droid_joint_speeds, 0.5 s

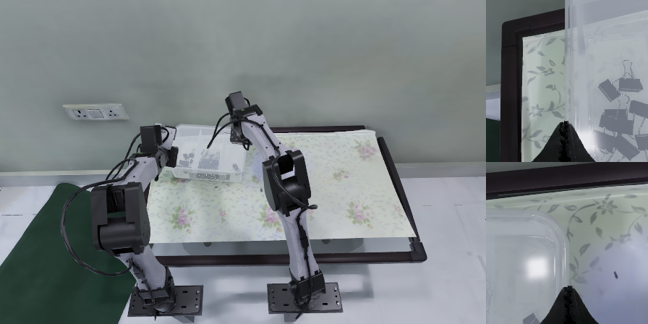R joints 20 129 116 -54 12 24, 511 -50 102, 42 -7 -90, -12 -99 2, 2. L joints 5 100 63 -10 0 16, 462 234 102, 68 4 -73, -13 -98 -17, 2. Camera -153 -37 938, 56 0 -83, -2 -100 -2

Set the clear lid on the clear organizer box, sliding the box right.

[-0.06, -0.09, -0.15, 0.07, -0.02, -0.05, 1.00, -0.08, -0.03, -0.04, 0.01, -0.05, -0.06, 1.00]
